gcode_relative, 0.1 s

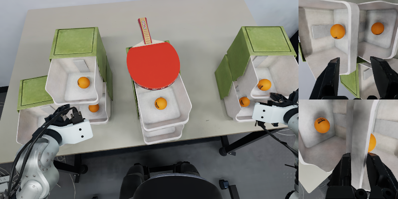R 323 -332 183, 79 -4 -62, 62 4 79, 19. L 256 265 214, 80 -1 -60, -60 -8 -80, 40. Camera 67 42 694, 44 0 -90, 1 -100 0

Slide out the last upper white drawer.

T1 G91 G1 X0.4 Y0.3 Z-0.4 A0.0 B0.0 C0.0 S6.7
T2 G91 G1 X0.0 Y0.0 Z0.0 A0.0 B0.0 C0.0 S40.3
